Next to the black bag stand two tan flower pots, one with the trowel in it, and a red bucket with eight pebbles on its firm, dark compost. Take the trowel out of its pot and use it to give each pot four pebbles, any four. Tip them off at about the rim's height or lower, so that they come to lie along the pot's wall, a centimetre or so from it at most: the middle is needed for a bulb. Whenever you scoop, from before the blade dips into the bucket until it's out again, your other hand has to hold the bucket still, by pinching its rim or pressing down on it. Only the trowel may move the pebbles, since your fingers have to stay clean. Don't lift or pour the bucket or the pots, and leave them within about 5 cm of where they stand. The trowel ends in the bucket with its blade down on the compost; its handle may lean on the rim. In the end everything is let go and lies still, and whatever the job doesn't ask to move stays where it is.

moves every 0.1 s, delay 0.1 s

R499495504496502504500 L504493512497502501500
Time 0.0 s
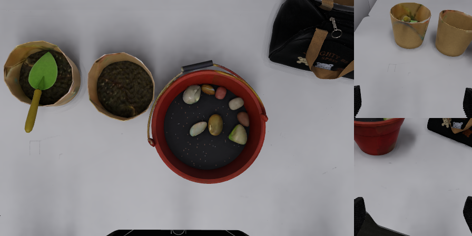C589 R569718172481555582595490528101 L422713177500549587600495503101

R497490507493504509500 L507486525494503502500
R497487509492505510500 L508480530494504502500
R496486511491506511495 L508478535496505502494
R495485514490507512495 L508481539496505501494
R495486514491507511500 L507484537496504501500
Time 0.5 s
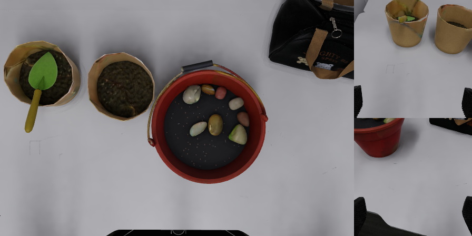C589 R568715175479561577597504523098 L424709186501558581600499500097

R495487516491508511495 L505487540497503500493
R494487518490508511495 L503489542497503500493
R493487517491507511500 L502491540497502500500
R492488519491508511495 L500494541497502500494
R491489522491509511495 L499496543497502499494
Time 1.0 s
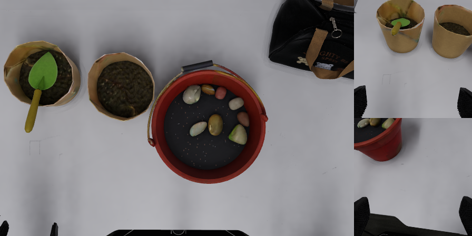C589 R566710180477568569597521512091 L426706202503565576600500496088

R493490521492508509500 L498497540498502499500
R491491523491509510495 L497500540498502499493
R490492524490510510495 L495503542498501499494
R490493523491510509500 L495504539
R490495525491510508495 L493506539499500499494
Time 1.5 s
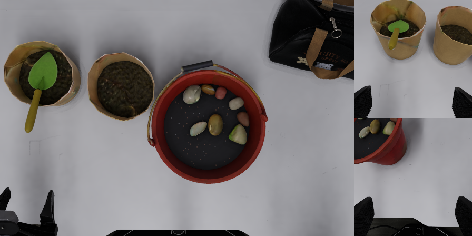C589 R562708188474575561594535497084 L424708217506570571600498494079

R490496527490510507495 L492509540498500499494
R490497526491509507500 L492508537
R488499527491510507494 L490511537499500499493
R486501528490511507495 L489514538498499499493
R486502526491510507500 L489513535
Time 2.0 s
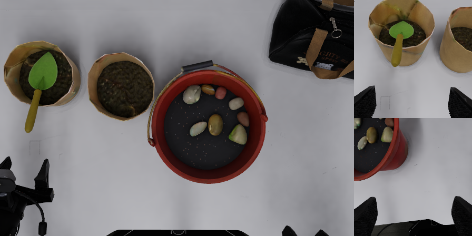C589 R558707197475581553589541479076 L421715232506574567600497494070

R486504527491511506495 L488515534499499499494
R484506528490511506495 L487518534499499499494
R485506526491511506500 L488517531
R483510529490512505494 L492509521
R479515532488513506495 L496501512
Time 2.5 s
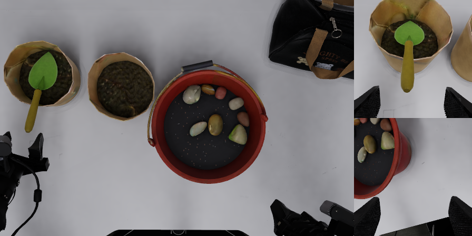C589 R552711207475587543580543459069 L416724243507577563600495495063

R483511525491511504500 L499496507
R483514525491511504495 L499496505
R483515524491511503495 L499496505
R483516524491511503500 L500497504
R484515520493510503494 L500498503
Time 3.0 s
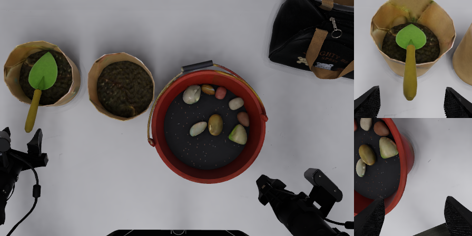C589 R545717217477591533570539441061 L415724245507577564600495495063

R487513516495508502494
R489511513496507502500
R491509511496505501500
R493507510497504501500
R494506509498504501500
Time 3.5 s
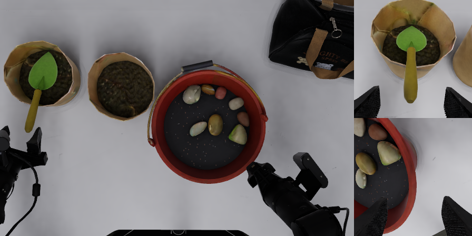C589 R541722222478593528563536431056 L415724246506576564600495495063

R494506508498504501500
R493506508498504501500
R493506508498503501500
R495504506
R497502505
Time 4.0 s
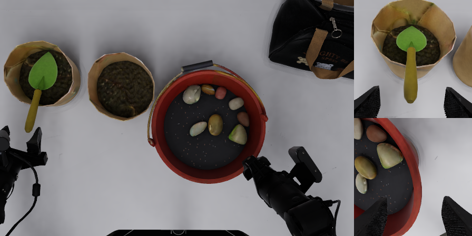C589 R539725224479594526559534427056 L415724246506576564600495495063

R498501504
R498501503
R498501503
R498501503
R498500502
R499500502
hold
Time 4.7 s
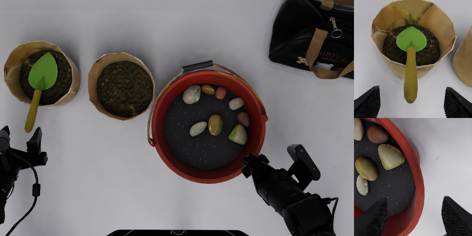C589 R539725225479594526559534427056 L415724246506576564600495495063

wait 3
R497506497497501498495 L499512508500498499492
R494511495495501496495 L499523516501497497492
R494513494494500495500 L499526517501497496500
R495516492493500493494 L502525516500499497492
R496517492492500492494 L503522514500500499493
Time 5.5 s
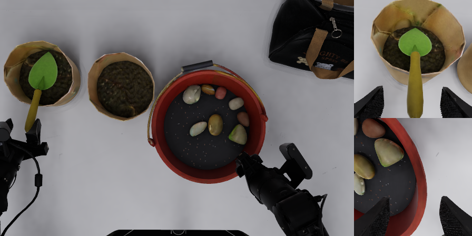C589 R535728225481596522559529425050 L414730251506575566600493499054

R497515492493500493500 L504516510
R500514495496500495494 L503510507500501500492
R501513498498500497494 L503506504500501500492
R502513499 L503505502
R503514499 L503503502
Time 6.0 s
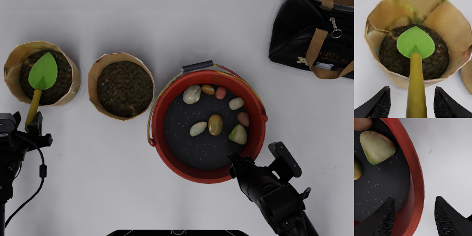C589 R533733224485597517560522423041 L414735254507576565600492499042

R503513499 L503503502
R503510498 L503502501
R503510498499499498495 L503501501500501500493
R503511498499499498495 L503501500500501500493
R503511498 L502500500
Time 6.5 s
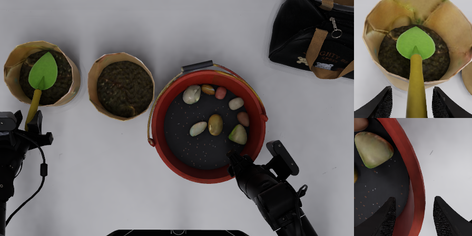C589 R533736224485598517560522423038 L415736255507575565600492499038

R503509498499499498464 L502500500500500500463
R503506498499499498464 L502500500500500500464
R503504497499499498479 L501500500500500500479
R503504498499499498494 L500500500500500500482
R503504498499499498494 L499500500500500500482
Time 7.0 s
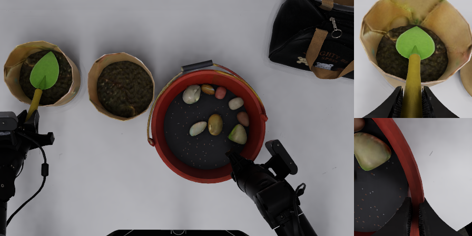C589 R533738224486598516560522423007 L415736255507575565600492498018

R503504498499499498494 L499500500500500500482
R503504498
R503503498
R503503498
R503503498
R502503498
R502503498
R502503498
R502503498
R502502498
R502502499
R501502499
R501502499
R501502499
R501502499
R501502499
R501502499
R501502499
R501502499
R501502499
R501502499 L500488497
R501502499 L500476495
R501502499 L500462491
R501502499 L498452488501500501490
R501502499 L496446483502501502490
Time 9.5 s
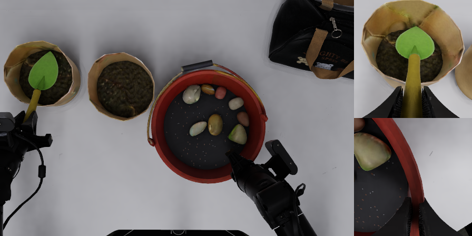C589 R533738224486598516560522423007 L416729254508576565600491497018

R501502499 L496444479502502502490
R501502499 L506447476
R501502499 L517451474501501500490
R501502499 L528467477501499498490
R501502499 L537481480500499496490
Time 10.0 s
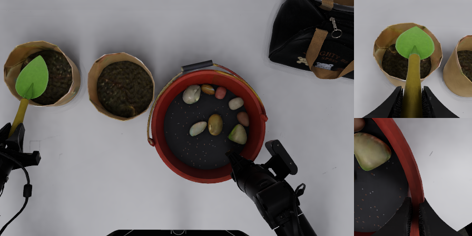C589 R533738224486598517560522423007 L418708247509574567600492495018

R501502499 L536491485500498496490
R501502499 L537497485499497496490
R501502499 L538499485499497496490
R501502499 L535499487499497496490
R501502499 L535498488500497496490
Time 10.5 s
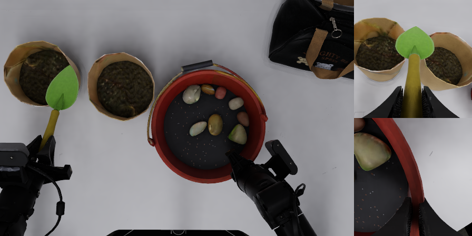C589 R533738224486598517560522423007 L435704241513574566599486497018

R501502499 L536499487500497496490
R501502499 L534499488500497496490
R501502499 L535499488500497496490
R501502499 L536499487500497497490
R501502499 L534499488500497497490
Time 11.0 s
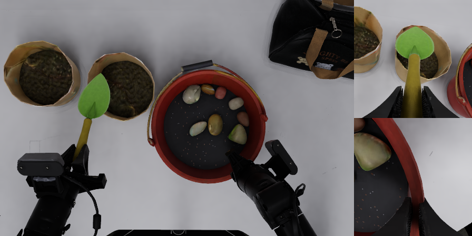C589 R533738224486598517560522423007 L452704237515574566598480499018

R501502499 L534499489500497497490
R501502499 L536500490500497496490
R501502499 L534499492500497497490
R501502499 L535499492500497497490
R501502499 L537499491500497497490
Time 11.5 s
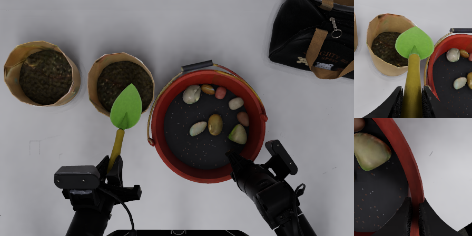C589 R533738224486598517560522423007 L468704232518573566597475502018

R501502499 L535499491500497496490
R501502499 L536499491500497496490
R501502499 L537498491500497496490
R501502499 L535498492501497497490
R501502499 L535499492501497497490
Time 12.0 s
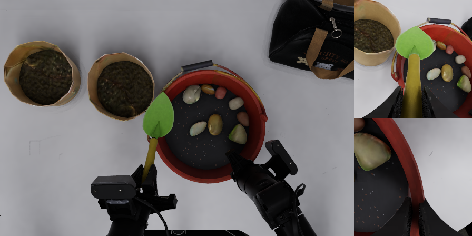C589 R533738224486598517560522423007 L485705227521573565595469505018

R501502499 L536499492501497497490
R501502499 L534499492501497497490
R501502499 L530506493501497497490
R501502499 L525512494501498498490
R501502499 L521514496501498498490
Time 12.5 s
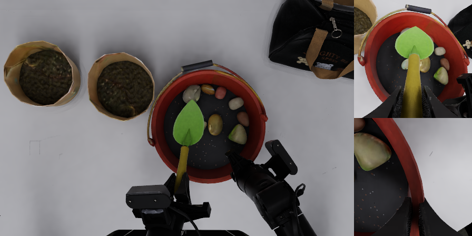C589 R533738224486598517560522423007 L499706223523572565593464508018

R501502499 L516510498
R501502499 L511510499
R501502499 L506510500
R501502499 L504512500
R501502499 L503512501
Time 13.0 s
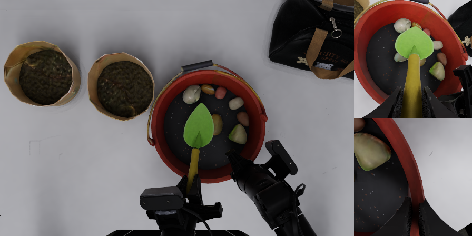C589 R533738224486598517560522423007 L504711222523572565592462510018

R501502499 L503510500
R501502499 L502509500
R501502499 L502509500
R501502499 L502509500
R501502499 L502507500
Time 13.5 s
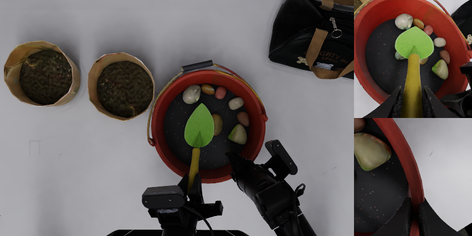C589 R533738224486598517560522423007 L505715222523572565592462510018

R501502499 L502504500
R501502499 L501502500
R501502499
R501502499
R501502499
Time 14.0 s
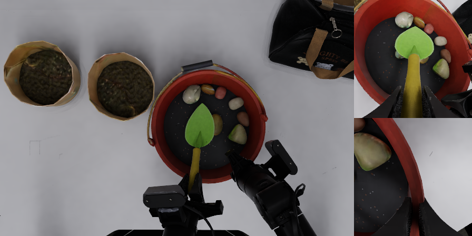C589 R533738224486598517560522423007 L505717222523572566592462510018

R501502499
R501502499
R501502499
R501502499
R501502499
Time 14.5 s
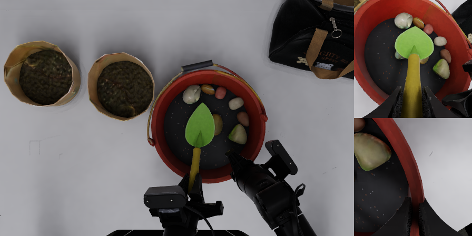C589 R533738224486598517560522423007 L505717222523571566592463508018

R501502499
R501502499
R501502499
R501502499 L499506499
R501502499 L499512498
R501502499 L499516498500500499490
R501502499 L499517498
R501502499 L499514501
R501502499 L498512503
